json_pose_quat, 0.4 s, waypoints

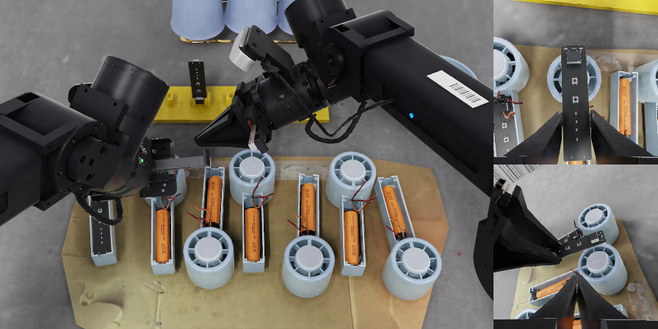R 416 51 130, -15 87 -48, 89 -9 -44, 0. L 377 119 107, 46 -10 -88, 3 -99 13, 20. Camera 2 -1 700, 55 1 -83, 1 -100 0
{"right": {"position": [0.416, 0.051, 0.130], "rotation": [0.465, -0.705, -0.491, -0.215], "gripper": 0.000}, "left": {"position": [0.377, 0.119, 0.107], "rotation": [0.057, 0.969, 0.029, 0.238], "gripper": 0.020}}

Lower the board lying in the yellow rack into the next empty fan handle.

{"right": {"position": [0.427, 0.085, 0.110], "rotation": [0.467, -0.708, -0.485, -0.210]}, "left": {"position": [0.339, 0.110, 0.099], "rotation": [0.087, 0.973, 0.050, 0.209], "gripper": 0.008}}
